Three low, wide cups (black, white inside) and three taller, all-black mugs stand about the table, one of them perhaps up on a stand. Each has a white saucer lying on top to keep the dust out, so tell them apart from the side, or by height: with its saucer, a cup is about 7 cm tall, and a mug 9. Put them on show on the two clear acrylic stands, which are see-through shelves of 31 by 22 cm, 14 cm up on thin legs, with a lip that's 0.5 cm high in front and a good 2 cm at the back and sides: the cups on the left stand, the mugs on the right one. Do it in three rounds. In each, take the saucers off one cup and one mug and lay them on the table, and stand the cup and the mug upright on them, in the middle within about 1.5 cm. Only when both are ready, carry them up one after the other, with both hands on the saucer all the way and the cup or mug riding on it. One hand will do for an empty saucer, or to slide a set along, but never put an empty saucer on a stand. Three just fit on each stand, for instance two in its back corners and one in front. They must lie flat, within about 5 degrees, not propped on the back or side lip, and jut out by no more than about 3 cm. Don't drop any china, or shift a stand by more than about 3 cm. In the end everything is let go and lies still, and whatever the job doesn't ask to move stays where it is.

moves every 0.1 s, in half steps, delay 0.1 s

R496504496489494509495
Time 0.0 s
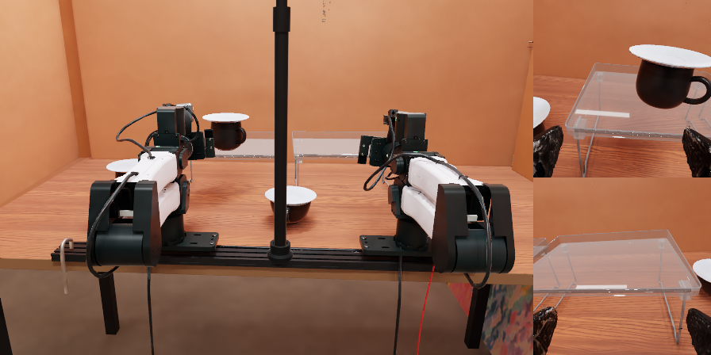C518 R572562513494511599599508506096 L452559517504506600600491496097

R492508495475488520495
R483500491470482528492
R473472492476478532494
R465468490478474534491
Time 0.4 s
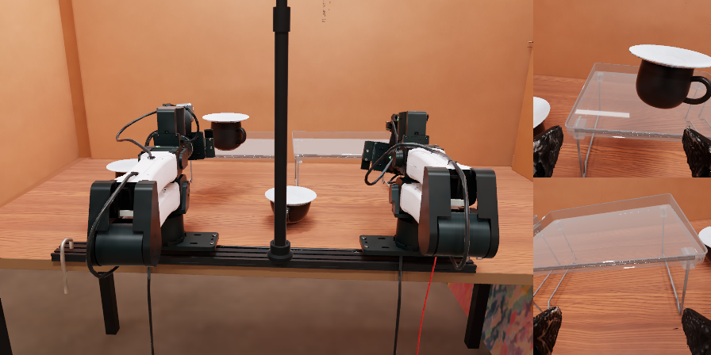C518 R572570512490529595598518505088 L452559517504506600600491496097

R463474489476472536493
R461476487476472536491
R459474487476472536493
R457476487478472536490
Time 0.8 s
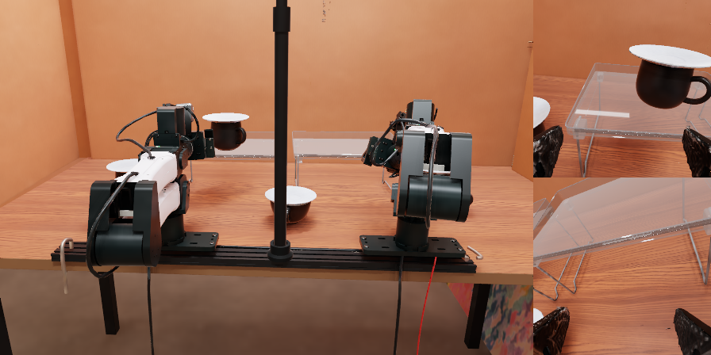C518 R569572509475545586592537508076 L452559517504506600600491496097

R457478487478474534493
R457480487478474534490
R459480487480474531493
R461484487482474531489
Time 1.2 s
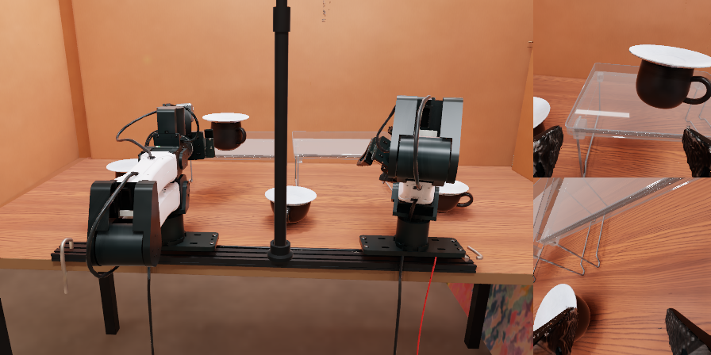C518 R563576505457555572582557506063 L452559517504506600600491496097

R459486487482474529492
R459488489484474529490
R457490491484474529493
R455494489484474531500
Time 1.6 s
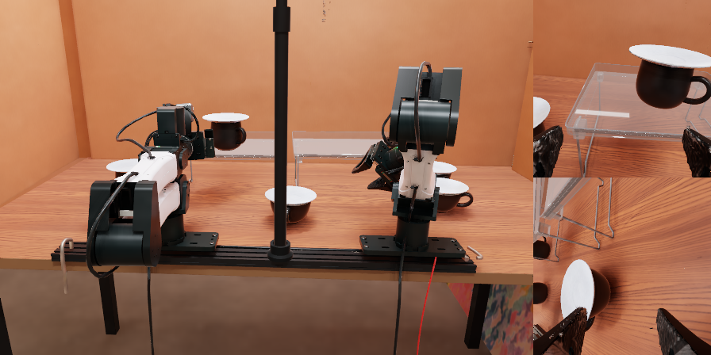C518 R557581500440559555570572499049 L452559517504506600600491496097

R453496489482474531500
R449496493484474531500
R454494499488476527500
R460492505494480522500
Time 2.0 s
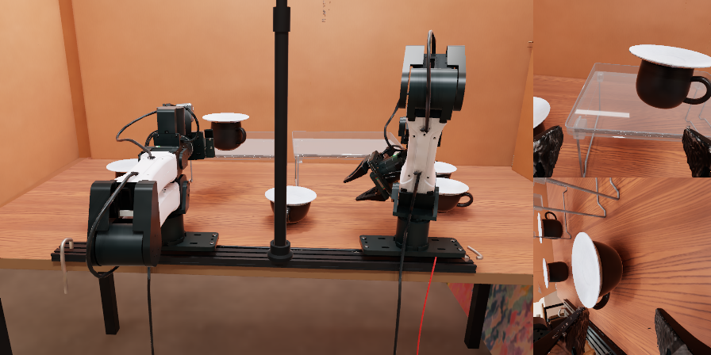C518 R550586496426556536557581490048 L452559517504506600600491496097

R469488510499486520500
R473488512499488518500
R475488510497490516500
R477490510497492514500
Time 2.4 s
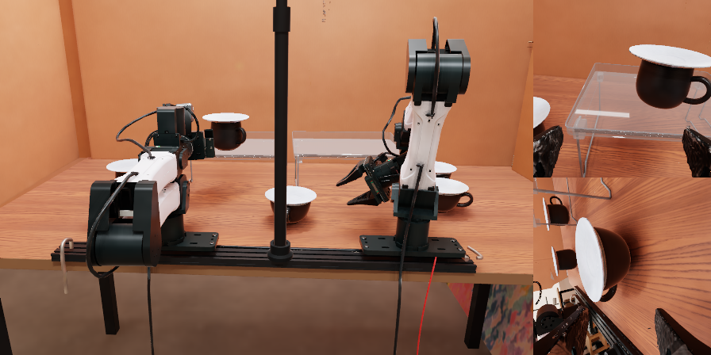C518 R545588495419552527551585488048 L452559517504506600600491496097

R479488511499492514500
R481490509497494514500
R479490509497492514500
R483488509501494512500
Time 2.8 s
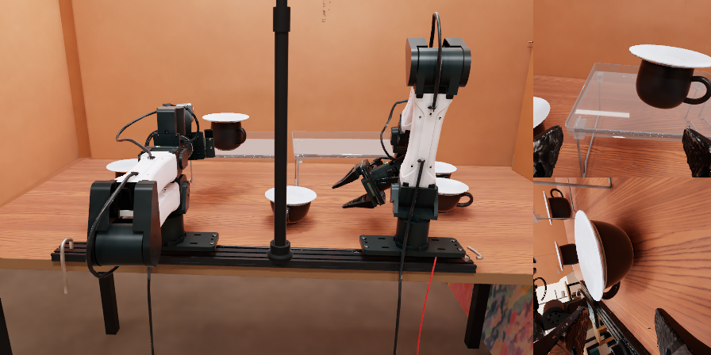C518 R543590494416549522547587486048 L452559517504506600600491496097

R489484511503496510500
R493482513505498508500
R493484511504498506500
R493484511506498506500
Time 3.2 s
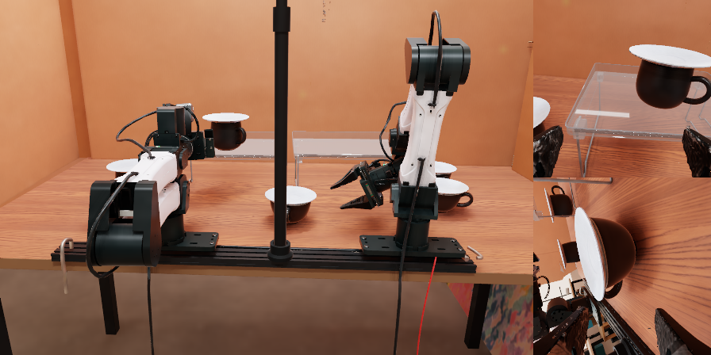C518 R542590494415548520546588484048 L452559517504506600600491496097

R495484510506496506500
R497486508506498504500
R497488510506498502500
R498490506
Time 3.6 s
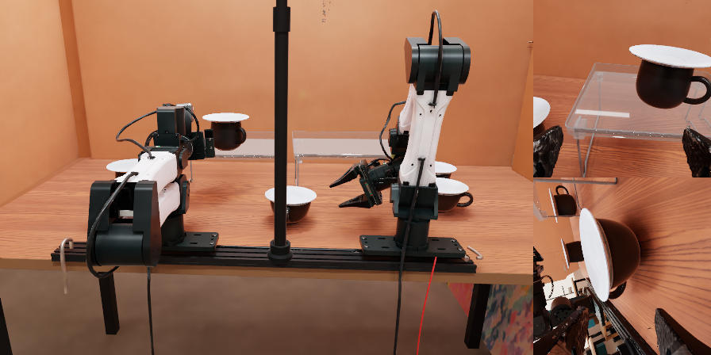C518 R541589495414546520544589485048 L452559517504506600600491496097

R501492508
R500496506
hold
hold
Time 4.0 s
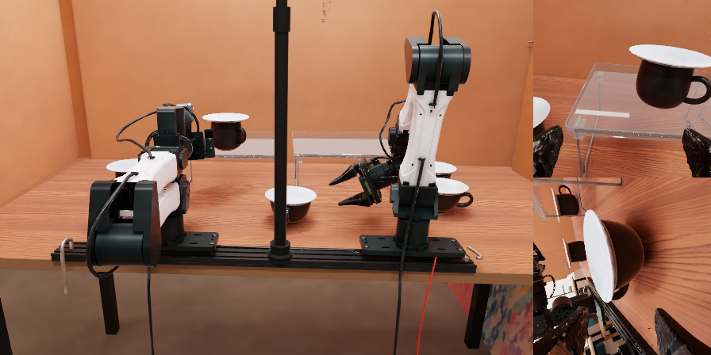C518 R541588496413546521544589487048 L452559517504506600600491496097

hold
hold
hold
R480512507
R463522515
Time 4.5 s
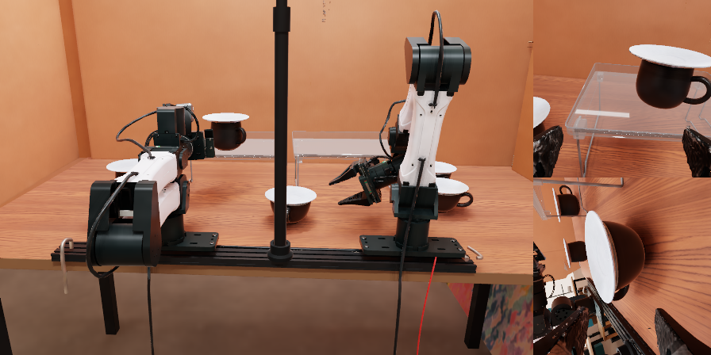C518 R541587497413545522544589491048 L452559517504506600600491496097

R468528496484504501500
R471540480468508502500
R471540484472508500500
R479538483474508498500
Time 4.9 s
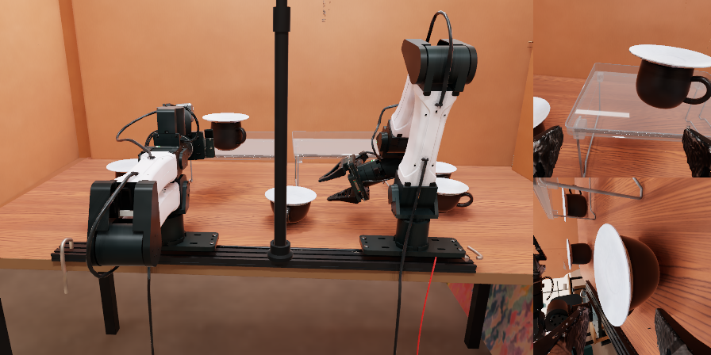C518 R534587501412542523543590500048 L452559517504506600600491496097

R485540481472510498500
R487536485476510496500
R485536485478508496500
R491536485480508495500
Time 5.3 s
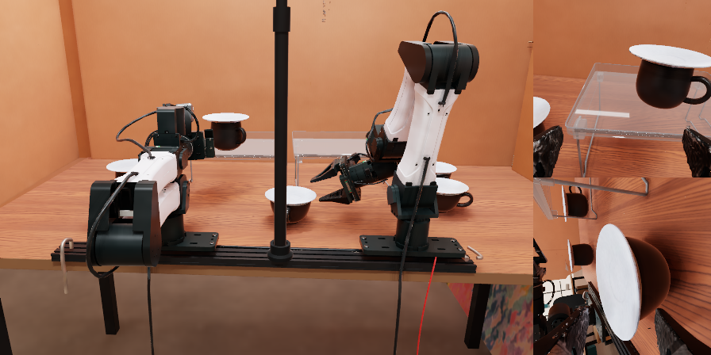C518 R529588502412542522542591497048 L452559517504506600600491496097

R493536486480508495500
R493534486482508495500
R493534486482506495500
R495534484481506493500
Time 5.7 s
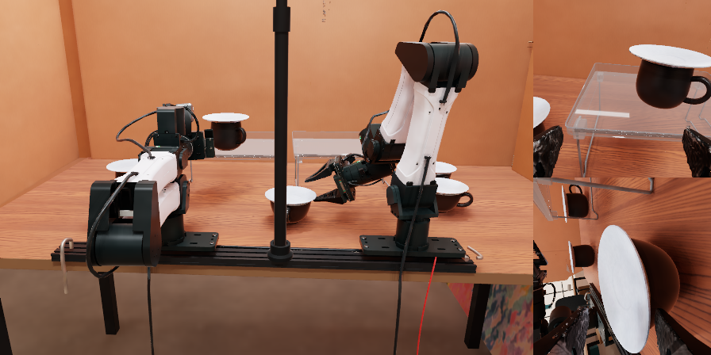C518 R526588502412542522542591495048 L452559517504506600600491496097

R501534486483506493500
R505530488487506493500
R509530487488506495500
R509528487490506495500
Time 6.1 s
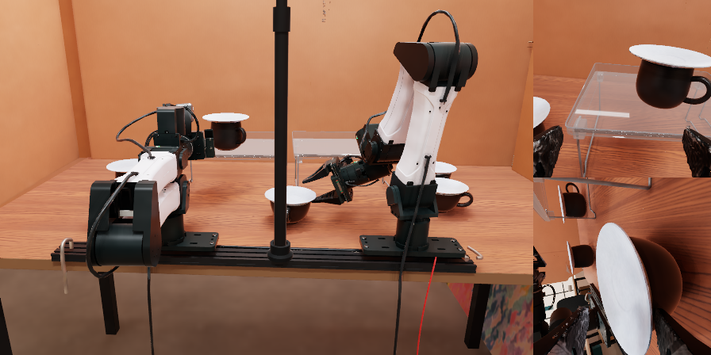C518 R525589502412543521542590492048 L452559517504506600600491496097

R509528487490504495500
R509528487490504495500
R507524489492504495500
R505516492494504496500
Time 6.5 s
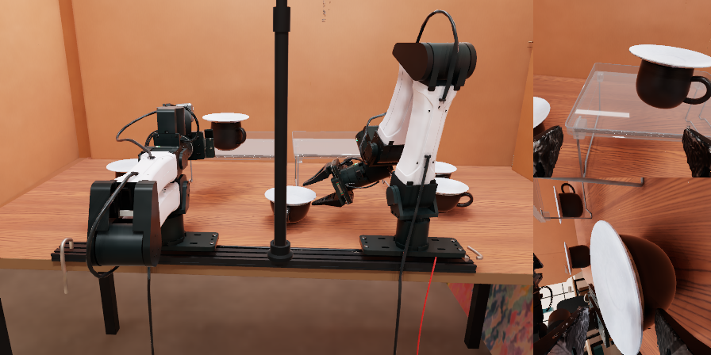C518 R526591501413544521543590490048 L452559517504506600600491496097

R504508496
hold
hold
hold
